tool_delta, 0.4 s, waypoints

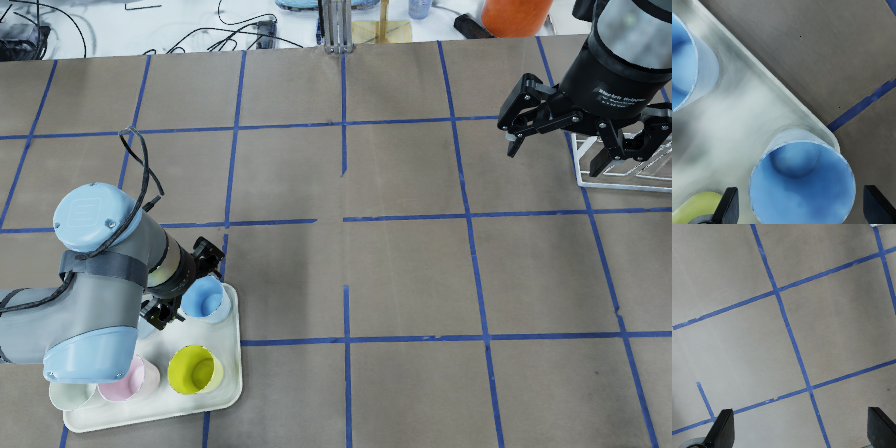R 229 436 276, -3 100 -1, 95 2 -30, 85. L -263 694 193, 1 100 0, 58 -1 81, 85. Camera 792, -4 91 42, 100 5 0

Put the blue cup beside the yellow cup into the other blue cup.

L500500527500500500500
